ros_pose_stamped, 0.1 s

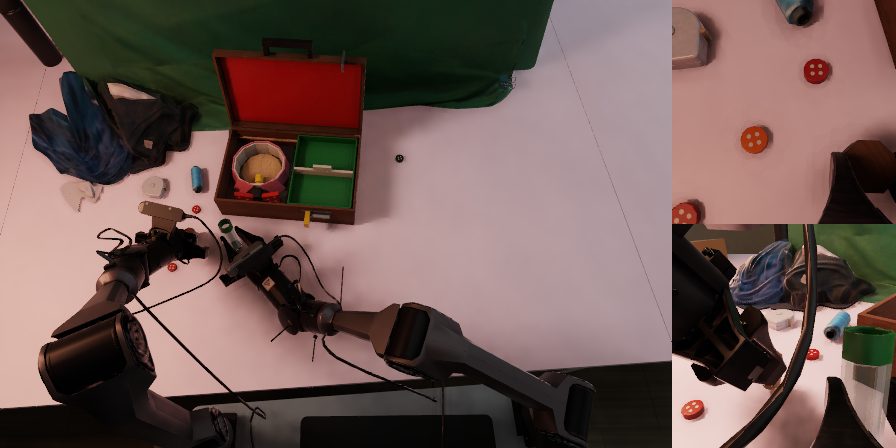R 374 266 55, 79 61 -7, 60 -79 -8, 28. L 391 365 41, 59 -13 -80, -29 -96 -6, 26. Camera -2 56 903, 42 -1 -91, -7 -100 -2
right_pose: {position: {x: 0.3744, y: 0.2660, z: 0.0546}, orientation: {x: -0.703, y: -0.208, z: -0.634, w: 0.247}}
right_gripper: {position: 0.0276}
left_pose: {position: {x: 0.3915, y: 0.3655, z: 0.0405}, orientation: {x: 0.936, y: -0.148, z: 0.318, w: 0.020}}
left_gripper: {position: 0.0257}

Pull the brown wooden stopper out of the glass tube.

right_gripper: {position: 0.0174}
left_pose: {position: {x: 0.3867, y: 0.3654, z: 0.0333}, orientation: {x: 0.940, y: -0.144, z: 0.308, w: 0.023}}
left_gripper: {position: 0.0186}
